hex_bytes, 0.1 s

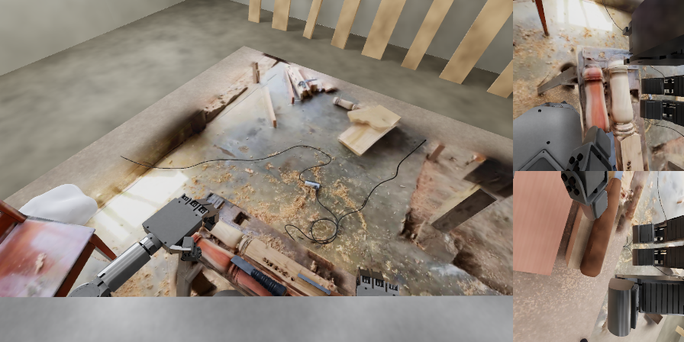R 275 734 122, 1 99 13, -74 9 -67, 46, tips -59 -64 139, -69 -116 136, -46 -135 135, -6 -90 64. L -156 654 273, 13 98 -14, 17 12 98, 56, tips -57 79 131, -67 140 126, -45 167 130, -11 105 32. Base. Camera 861, 0 79 61, 100 0 0

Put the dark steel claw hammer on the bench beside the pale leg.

8FE7847E580982A9009888008008008008008008008008008008008008008008008008008008A2800800800800800800800800800800800800800800800
